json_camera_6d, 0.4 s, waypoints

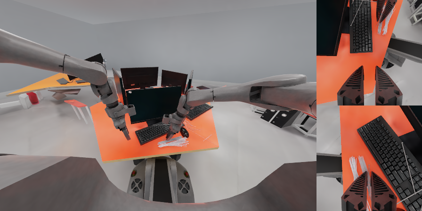R 72 253 688, -29 82 49, 3 -50 86, 13. L -199 195 579, 11 83 55, 45 45 -77, 45. Base. Camera 587, 1 -86 -50
{"right": {"position": [0.072, 0.253, 0.688], "rotation": [-0.957, -0.265, -0.118, 0.033, -0.505, 0.863], "gripper": 0.013}, "left": {"position": [-0.199, 0.195, 0.579], "rotation": [0.887, -0.335, 0.319, 0.448, 0.452, -0.771], "gripper": 0.045}, "base": [0.000, 0.000, 0.000]}

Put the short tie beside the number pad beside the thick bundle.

{"right": {"position": [0.084, 0.222, 0.668], "rotation": [-0.955, -0.272, -0.117, 0.037, -0.503, 0.864], "gripper": 0.051}, "left": {"position": [-0.198, 0.195, 0.579], "rotation": [0.889, -0.330, 0.318, 0.445, 0.455, -0.772], "gripper": 0.045}, "base": [0.000, 0.000, 0.000]}
